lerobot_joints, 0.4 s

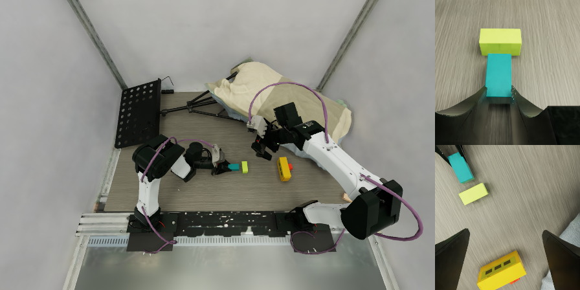R joints 21 76 63 -45 -23 -41, 274 -150 163, 31 54 -78, 92 -39 9, 87. L joints -35 119 33 68 52 16, 243 -23 17, 2 -98 -20, -100 -2 0, 26. Camera -110 13 854, 49 2 -87, -1 -100 -3
{"right_j1.pos": 21.1, "right_j2.pos": 75.8, "right_j3.pos": 62.6, "right_j4.pos": -45.0, "right_j5.pos": -22.9, "right_j6.pos": -40.8, "right_grip.pos": 99, "left_j1.pos": -35.3, "left_j2.pos": 119.0, "left_j3.pos": 32.6, "left_j4.pos": 67.5, "left_j5.pos": 52.4, "left_j6.pos": 15.5, "left_grip.pos": 30}

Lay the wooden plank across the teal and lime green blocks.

{"right_j1.pos": 5.6, "right_j2.pos": 71.0, "right_j3.pos": 63.3, "right_j4.pos": -49.1, "right_j5.pos": -6.0, "right_j6.pos": -14.8, "right_grip.pos": 100, "left_j1.pos": -35.2, "left_j2.pos": 118.7, "left_j3.pos": 32.6, "left_j4.pos": 66.0, "left_j5.pos": 52.5, "left_j6.pos": 15.4, "left_grip.pos": 0}
